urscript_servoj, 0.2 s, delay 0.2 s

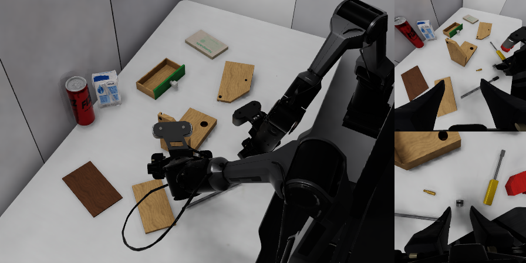R joints 69 117 -71 -27 55 111, 205 4 48, 30 -15 -94, -44 -90 0, 35. L joints 4 85 -44 -61 47 105, 313 184 161, 37 -61 -70, -85 -52 0, 74. Camera -14 731 1023, 30 -57 -77, -89 -46 0
servoj([1.1989, 2.0387, -1.2378, -0.4764, 0.9529, 1.9455]) # right
rq_move(165) # right
servoj([0.0711, 1.4783, -0.7652, -1.0684, 0.8129, 1.8255]) # left
rq_move(65) # left

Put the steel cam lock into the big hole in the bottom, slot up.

servoj([1.1784, 2.0795, -1.2350, -0.4807, 0.9165, 1.9694]) # right
rq_move(164) # right
rq_move(64) # left
